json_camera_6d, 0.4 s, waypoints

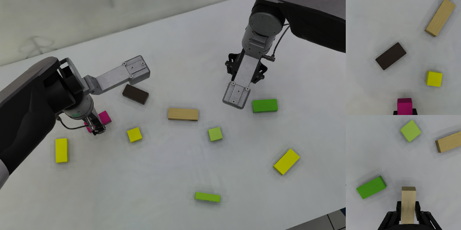R 157 -84 988, -5 38 92, -91 -40 11, 24. L -171 13 970, 7 24 97, 49 84 -24, 26. Camera 980, 0 -27 -96
{"right": {"position": [0.157, -0.084, 0.988], "rotation": [-0.414, 0.835, -0.363, -0.909, -0.401, 0.114], "gripper": 0.024}, "left": {"position": [-0.171, 0.013, 0.970], "rotation": [0.868, -0.493, 0.058, 0.491, 0.837, -0.240], "gripper": 0.026}}

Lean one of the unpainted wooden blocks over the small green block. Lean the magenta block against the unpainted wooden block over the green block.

{"right": {"position": [0.150, -0.052, 0.956], "rotation": [-0.617, 0.500, -0.608, -0.722, -0.667, 0.184], "gripper": 0.013}, "left": {"position": [-0.089, 0.019, 0.939], "rotation": [0.807, -0.463, -0.367, 0.395, 0.884, -0.249], "gripper": 0.015}}
